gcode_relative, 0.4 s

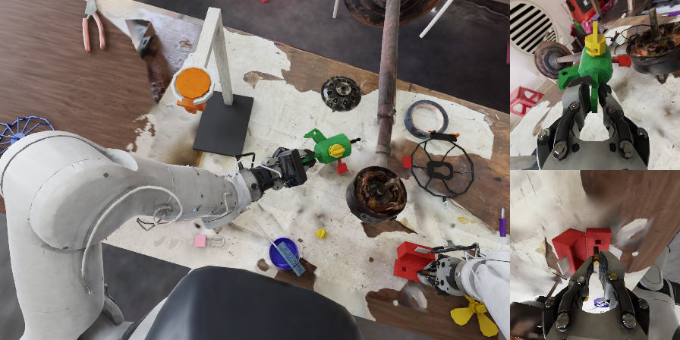R 266 -431 65, 0 0 -100, -100 -4 0, 7. L 443 -64 191, 66 -74 -16, -73 -56 -39, 9. Camera 203 4 833, 27 7 -96, 26 -97 0

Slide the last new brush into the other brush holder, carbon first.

T1 G91 G1 X12.6 Y25.4 Z46.5 A-1.1 B-4.5 C8.3 S0.0
T2 G91 G1 X1.8 Y4.5 Z-0.6 A-6.1 B10.1 C1.6 S0.0
